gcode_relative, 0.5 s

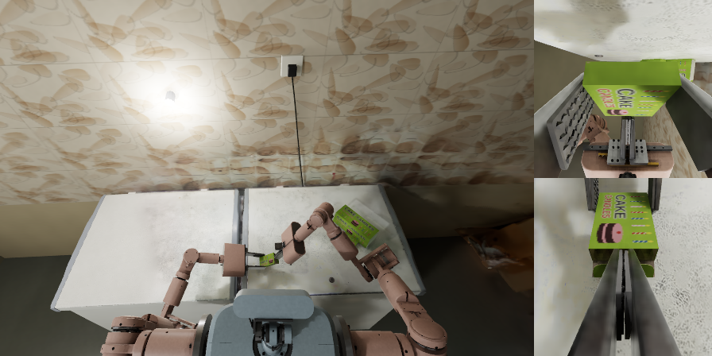R 416 -28 99, -4 44 -90, 100 7 -1, 0. L 411 45 57, 7 -96 -28, 100 8 -1, 51. Camera -118 5 1244, 66 1 -75, 1 -100 -1

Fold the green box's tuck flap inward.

T1 G91 G1 X1.3 Y-12.4 Z-5.0 A0.6 B0.5 C0.0 S0.0
T2 G91 G1 X0.0 Y0.0 Z0.0 A0.0 B0.0 C0.0 S47.9
